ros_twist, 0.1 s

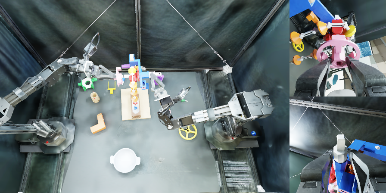R 157 -57 385, 88 32 36, 37 2 -93, 24. L 151 102 386, -18 -98 -9, -37 -2 93, 25. Camera -251 -6 1043, 43 -2 -90, -2 -100 2

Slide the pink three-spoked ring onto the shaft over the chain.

right_twist: {linear: {x: 0.000, y: 0.000, z: 0.000}, angular: {x: 0.00, y: 0.00, z: 0.00}}
right_gripper: {position: 0.018}
left_twist: {linear: {x: 0.003, y: -0.026, z: 0.001}, angular: {x: 0.00, y: 0.00, z: 0.00}}
left_gripper: {position: 0.012}
